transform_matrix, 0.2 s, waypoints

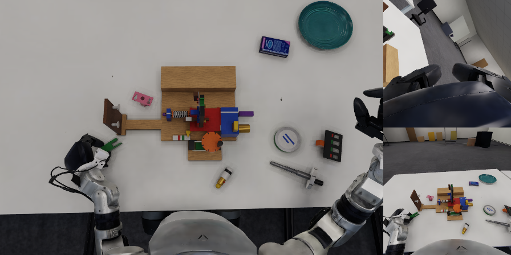R 317 -275 364, 57 82 -4, 46 -28 84, 14, tips -19 69 118, -18 99 118, -53 46 56. L 258 287 11, 31 -39 -87, 79 62 0, 22, tips 7 69 123, 13 107 122, 51 52 62. Camera 147 23 832, 22 1 -98, 3 -100 0
right matrix: -0.678 0.461 0.573 0.317 0.500 -0.283 0.819 -0.275 0.540 0.841 -0.039 0.364; gripper: 0.014; thumb: -0.019 0.069 0.118; index: -0.018 0.099 0.118; middle: -0.053 0.046 0.056
left matrix: -0.537 0.785 0.308 0.258 0.684 0.619 -0.386 0.287 -0.494 0.003 -0.870 0.011; gripper: 0.022; thumb: 0.007 0.069 0.123; index: 0.013 0.107 0.122; middle: 0.051 0.052 0.062

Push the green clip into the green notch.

right matrix: -0.677 0.461 0.574 0.317 0.502 -0.282 0.818 -0.275 0.539 0.841 -0.041 0.364; gripper: 0.019; thumb: -0.019 0.070 0.118
left matrix: -0.535 0.788 0.306 0.258 0.685 0.616 -0.389 0.286 -0.495 0.001 -0.869 0.020; gripper: 0.008
